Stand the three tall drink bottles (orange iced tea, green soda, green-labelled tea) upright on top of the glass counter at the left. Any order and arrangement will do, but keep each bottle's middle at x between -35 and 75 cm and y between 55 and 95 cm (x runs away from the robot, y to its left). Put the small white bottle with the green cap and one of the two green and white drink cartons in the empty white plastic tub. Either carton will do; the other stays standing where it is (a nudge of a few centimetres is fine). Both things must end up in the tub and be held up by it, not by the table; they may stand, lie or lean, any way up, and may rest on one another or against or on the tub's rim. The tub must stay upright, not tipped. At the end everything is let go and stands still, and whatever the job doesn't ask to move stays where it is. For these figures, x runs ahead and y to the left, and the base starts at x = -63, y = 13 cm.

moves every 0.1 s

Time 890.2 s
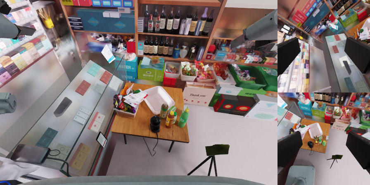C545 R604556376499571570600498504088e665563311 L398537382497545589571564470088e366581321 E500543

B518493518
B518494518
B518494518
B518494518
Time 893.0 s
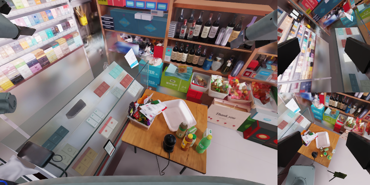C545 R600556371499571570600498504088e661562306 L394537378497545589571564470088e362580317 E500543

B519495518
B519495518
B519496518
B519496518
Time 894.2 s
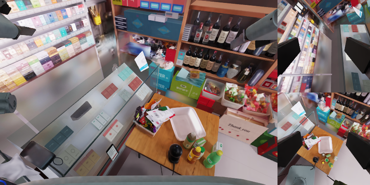C545 R600558372498571570600498505088e662565308 L395539378496545589571564471088e363583317 E500543

B519495518
B519495518
B519495518
B519495518
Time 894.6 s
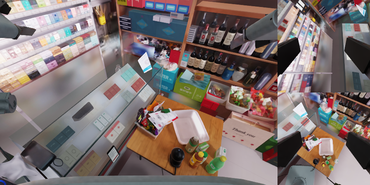C545 R601557373499571570600498504088e661563309 L395538380497545589571564470088e363581319 E500543

B519496518
B519496517
B519496517
B514497513
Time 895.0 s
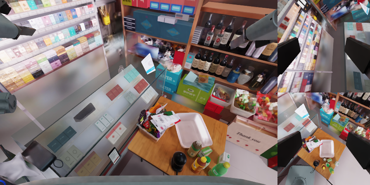C545 R595557368499571570600498503088e655564302 L390539377498545589570564469088e357582316 E500543

B509498508
hold
hold
hold
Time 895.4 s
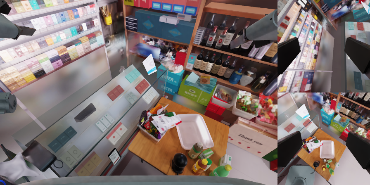C545 R604557373499571570600498504088e664565308 L398539381497545589570564470088e366582320 E500543

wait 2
R500506504500501501500e500503499
R500525514498505502500e501511497
R502551526496510503500e502522494
R505577533495514504500e503532490
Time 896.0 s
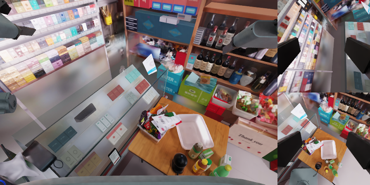C545 R604572381503573569600502493088e665571306 L398539381497545589570564470088e366582320 E500543

R508603533495516504500e505540484
R512625526495516502500e506544479
R515642512495514500500e507544474
R515650494495511498500e507542470
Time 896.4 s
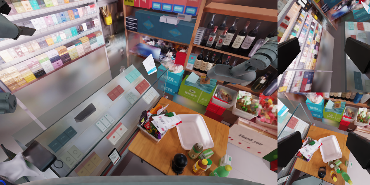C545 R608624391516576563596504471088e667588297 L398539381497545589570564470088e366582320 E500543

R515653474495507497500e507539468
R511648456496503497500e507535465
R508635440495499498500e507529466
R503616432494496499500e506523469
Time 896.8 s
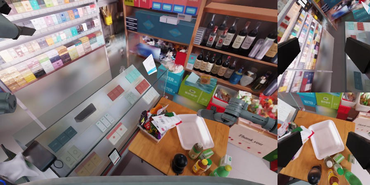C545 R612682373520578559595501468088e670601284 L398539381497545589570564470088e366582320 E500543

R501593433494495500500e505517473
R498568442495495501500e504512479
R499539463497497501500e503506488
R500515485e501502496
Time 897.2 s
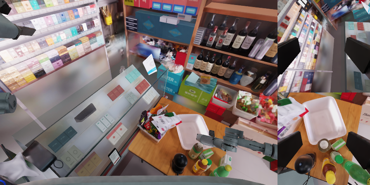C545 R612707353516582555596500473088e672606276 L398539381497545589570564470088e366582320 E500543

R501503497
hold
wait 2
R500515503e494508501
R499549505e482525499
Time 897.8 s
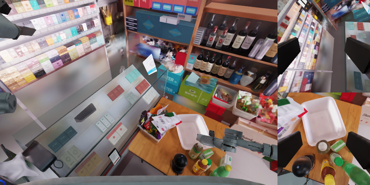C545 R613712355516581556596500473088e670608276 L398539381497545589570564470088e366582320 E500543

R498575500e473538496
R498564493e476531495
R498529493e489514498
R498507497
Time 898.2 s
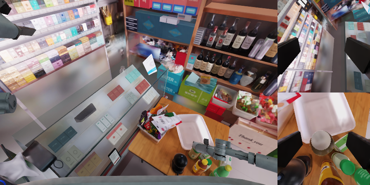C545 R613732353516582555596499473088e663618275 L398539381497545589570564470088e366582320 E500543

hold
hold
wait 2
R500500500500500500460
R500500500500500500460
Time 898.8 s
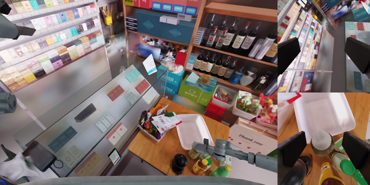C545 R612732353516582555596499473060e663618275 L398539381497545589570564470088e366582320 E500543

R500500500500500500460
R500500500500500500460
R500499500500500500465
R500500500500500500471
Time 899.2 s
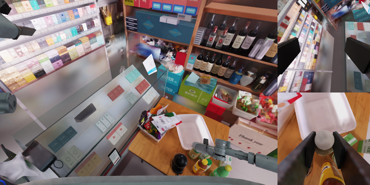C545 R612732353516582555596500473030e663617275 L398539381497545589570564470088e366582320 E500543

R500500500500500500471
R500500500500500500471
R500488501
R500477502
R499462503
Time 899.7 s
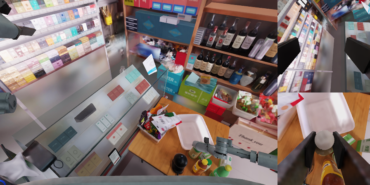C545 R611726353516582554596500473030e665615275 L398539381497545589570564470088e366582320 E500543

R499452503
R497447505
R496445506
R493444508
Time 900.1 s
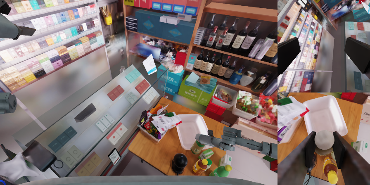C545 R610704354516583554596500472030e671605278 L398539381497545589570564470088e366582320 E500543

R491445509
R489445511
R487446512
R484447514
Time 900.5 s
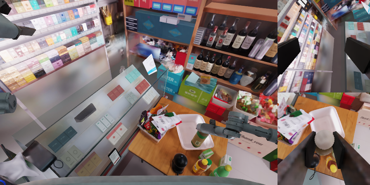C545 R606682358516583554596499472030e672598284 L398539381497545589570564470088e366582320 E500543

R482448515
R478449517e489482529
R476450519e485481533
R473452522
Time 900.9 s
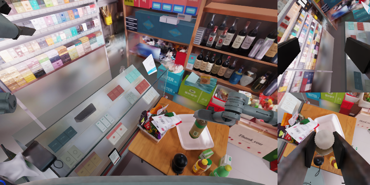C545 R597661364516583554596499472030e667592295 L398539381497545589570564470088e366582320 E500543

R471455523
R468458524
R466459525
R463462526e466484535
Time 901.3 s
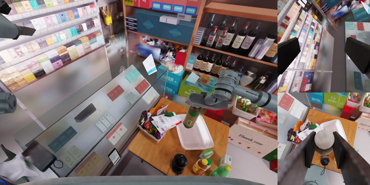C545 R584645373516583554596499472030e655588308 L398539381497545589570564470088e366582320 E500543

R462464527e463483534
R462465527
R460467526
R459467524
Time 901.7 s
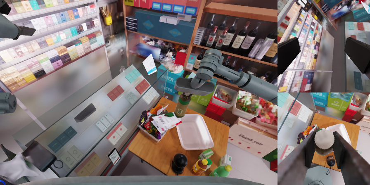C545 R569631384516582554596499472030e639582321 L398539381497545589570564470088e366582320 E500543

R459467524
R461463521
R463460518
R471459511
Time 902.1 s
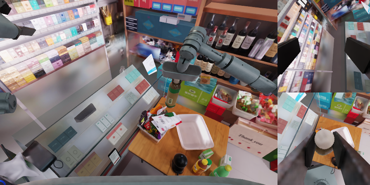C545 R553616392516583554596500472030e623575329 L398539381497545589570564470088e366582320 E500543

R479460505
R490476502
R496492501
hold
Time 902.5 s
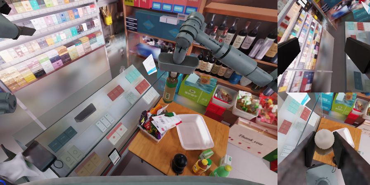C545 R549608393515582554596500473030e618570331 L398539381497545589570564470088e366582320 E500543

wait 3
R488503501499496499490e493501501
R456512504498488500490e475504504
R416524505497479501490e452509505
R382532499496472501490e431512503
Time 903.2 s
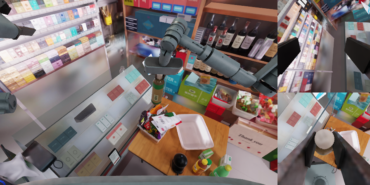C545 R525615395503584554600499496030e604572331 L398539381497545589570564470088e366582320 E500543

R362536489497467501490e418513497
R355535476499466501490e414512489
R362531465501467501490e417510482
R379524460503471501490e428507478
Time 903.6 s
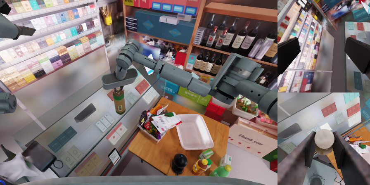C545 R467629386476584549590501543030e572577327 L398539381497545589570564470088e366582320 E500543

R408517464503478501490e444504479
R445509475502487501490e466502485
R479503489501495500490e487501494
R496501498
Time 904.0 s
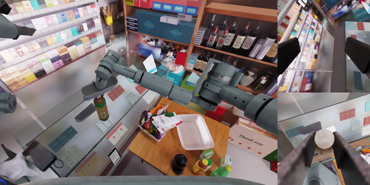C545 R447632377467582546582500558030e558578322 L398539381497545589570564470088e366582320 E500543

hold
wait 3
R500501499
R500502500
R500502500
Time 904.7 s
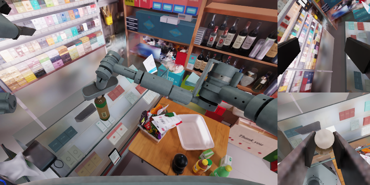C545 R448633378467583546582500558030e558578322 L398539381497545589570564470088e366582320 E500543

R500502500
R500502500
R500502500
R500503500
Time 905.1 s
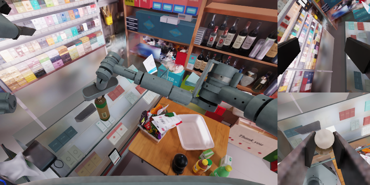C545 R448634378467583546582500558030e558578322 L398539381497545589570564470088e366582320 E500543

R500503500
R501503500
hold
R500502500
R500503500
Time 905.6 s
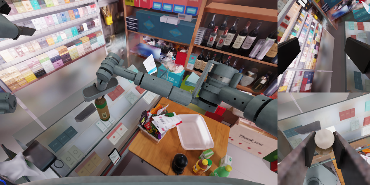C545 R448634378467582546582500558030e558579322 L398539381497545589570564470088e366582320 E500543

R500500500
R500500500
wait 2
R500500500500500500537
R500500500500500500537
R500500500500500500529
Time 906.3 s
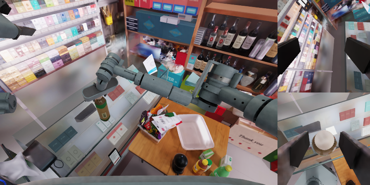C545 R447634378467582547581500558062e558579322 L398539381497545589570564470088e366582320 E500543

R500500500500500500508
hold
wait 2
R506484493
R510468486
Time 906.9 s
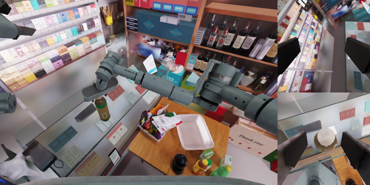C545 R448630375467582546581500558067e559578323 L398539381497545589570564470088e366582320 E500543

R512457484
R514455482
R508473490
R501492499
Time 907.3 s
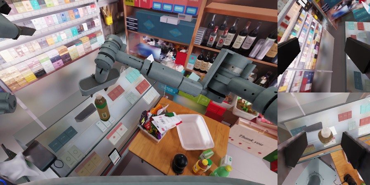C545 R452616370466582547581500559067e563572325 L398539381497545589570564470088e366582320 E500543

hold
hold
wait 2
R501502499e502502500
R503507498497498501500e506510501
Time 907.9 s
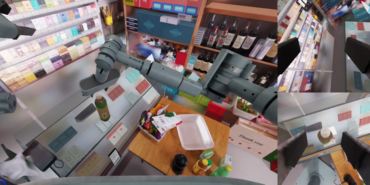C545 R452617370466582546581501559067e564574325 L398539381497545589570564470088e366582320 E500543

R506514497493497503500e512520501
R509521496491496505500e518530500
R513527496489494506500e523540497
R518532497488494508500e527548494
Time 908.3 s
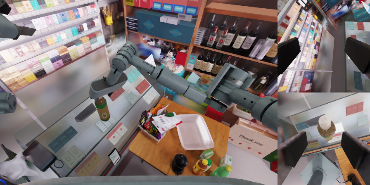C545 R457626368457585531575515564067e572587324 L398539381497545589570564470088e366582320 E500543

R524536498488495510500e533554489
R532541499488495511500e537560482
R540546501489496512500e540563474
R550551503491498512500e544564465
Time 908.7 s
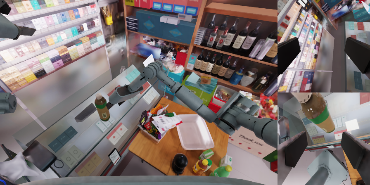C545 R471643368441579514566537566067e588611315 L398539381497545589570564470088e366582320 E500543

R561556503493499512500e547563456
R571561501495501510500e550560446
R582565498498503508500e551554438
R591567492501503506500e554547431
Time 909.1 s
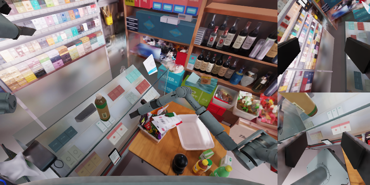C545 R501667368430570512560548564066e609635293 L398539381497545589570564470088e366582320 E500543

R600569484503504502500e555538426
R604566476505504499500e554528422
R606561468507502496500e552517422
R606554461508500492500e551506424
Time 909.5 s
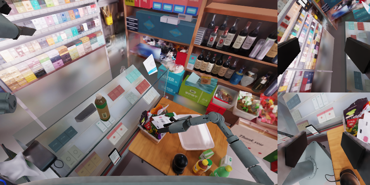C545 R545693358432570521562540567066e631645262 L398539381497545589570564470088e366582320 E500543

R602545457508498490500e548497429
R595535455508496489500e545489434
R586526455508495488500e542482441
R576518456507493488500e538478448
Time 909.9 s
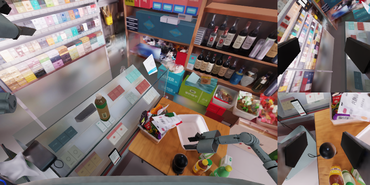C545 R583705341442577526562520576066e649640236 L398539381497545589570564470088e366582320 E500543

R565511460507492488500e534476457
R553506465506491489500e529476465
R542502470505491491500e523478473
R531500478504493493500e518482480
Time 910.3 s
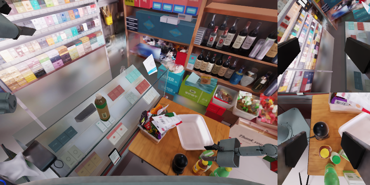C545 R603707328450583527553504585066e660631222 L398539381497545589570564470088e366582320 E500543

R521500483502495494500e513486486
R512500490501497496500e508492493
R504500496e503497497
hold
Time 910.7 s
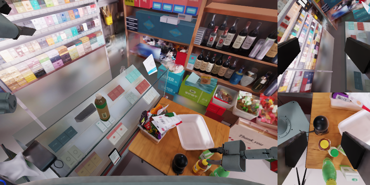C545 R608707324453584527550500587066e663628220 L398539381497545589570564470088e366582320 E500543

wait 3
R500506501500500501500e500501502
R499524503e499502506
R499545502500500502500e497504510
R500554500e497504513
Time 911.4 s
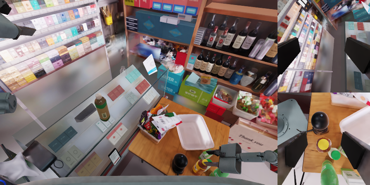C545 R608720325452583527549500587066e663629222 L398539381497545589570564470088e366582320 E500543

R502552495499500499500e497504513
R502535495e498502509
R500514498e499501504
R501503500
